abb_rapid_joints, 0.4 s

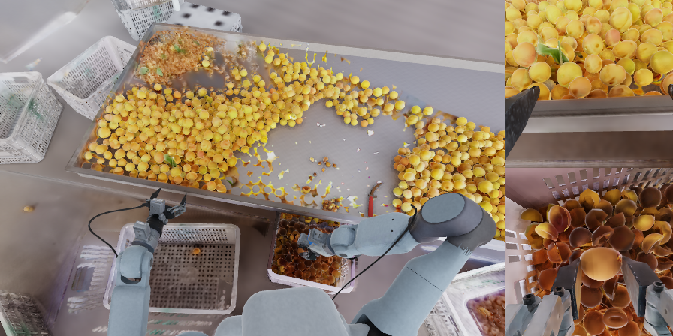R joints -121 -50 42 123 86 -8 3, 330 -159 285, 16 34 -93, 91 -42 0, 34. L joints 77 -46 -51 -121 -45 37 11, 539 323 522, 92 -27 -29, -29 -96 -2, 101. Camera 54 55 1492, 50 -3 -87, -9 -100 -1
T_ROB_R: MoveAbsJ [-121.0,-49.6,42.1,123.5,85.9,-7.8,3.2], vmax, fine, tool0;
T_ROB_R: g_MoveTo 33.8;
T_ROB_L: MoveAbsJ [77.0,-45.8,-51.2,-120.6,-45.0,37.3,11.3], vmax, fine, tool0;
T_ROB_L: g_MoveTo 101.4;

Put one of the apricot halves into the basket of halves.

T_ROB_R: MoveAbsJ [-122.8,-50.0,42.5,122.5,85.5,-7.2,3.8], vmax, fine, tool0;
T_ROB_R: g_MoveTo 27.3;
